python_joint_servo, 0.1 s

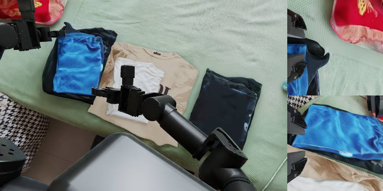R joints -35 -1 74 -67 -86 25 -15, 306 279 61, 13 76 -64, 39 -63 -67, 34. L joints -15 56 -12 -71 76 47 12, 480 547 95, 51 8 -86, 32 -94 11, 34. Camera 158 23 935, 21 7 -98, 32 -95 0
right.servo_j([-0.603, -0.012, 1.297, -1.165, -1.504, 0.441, -0.263])
right.gripper.move(0.034)
left.servo_j([-0.268, 0.982, -0.214, -1.242, 1.320, 0.820, 0.216])
left.gripper.move(0.034)

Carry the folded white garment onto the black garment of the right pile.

right.servo_j([-0.605, -0.031, 1.286, -1.221, -1.524, 0.456, -0.304])
right.gripper.move(0.035)
left.servo_j([-0.257, 0.998, -0.197, -1.269, 1.347, 0.836, 0.237])
left.gripper.move(0.035)
